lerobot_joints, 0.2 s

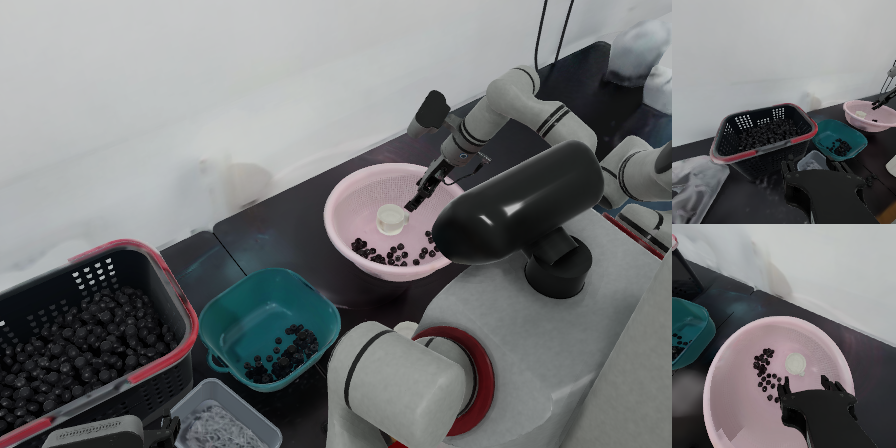R joints 36 102 -81 -77 -140 -85 161, 458 -231 117, 36 22 -90, 52 -85 0, 63. L joints 19 -101 22 98 89 106 -118, 241 423 260, 77 -31 -56, -39 -92 -2, 63. Camera -227 448 1074, 55 -39 -74, -58 -82 0
{"right_j1.pos": 36.2, "right_j2.pos": 102.2, "right_j3.pos": -80.9, "right_j4.pos": -76.9, "right_j5.pos": -140.4, "right_j6.pos": -85.4, "right_j7.pos": 161.0, "right_grip.pos": 100, "left_j1.pos": 19.5, "left_j2.pos": -100.8, "left_j3.pos": 22.4, "left_j4.pos": 98.4, "left_j5.pos": 88.9, "left_j6.pos": 106.0, "left_j7.pos": -118.1, "left_grip.pos": 100}

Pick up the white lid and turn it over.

{"right_j1.pos": 38.7, "right_j2.pos": 103.8, "right_j3.pos": -82.1, "right_j4.pos": -71.3, "right_j5.pos": -142.1, "right_j6.pos": -82.1, "right_j7.pos": 160.4, "right_grip.pos": 100, "left_j1.pos": 19.5, "left_j2.pos": -100.8, "left_j3.pos": 22.4, "left_j4.pos": 98.4, "left_j5.pos": 88.9, "left_j6.pos": 106.0, "left_j7.pos": -118.1, "left_grip.pos": 100}
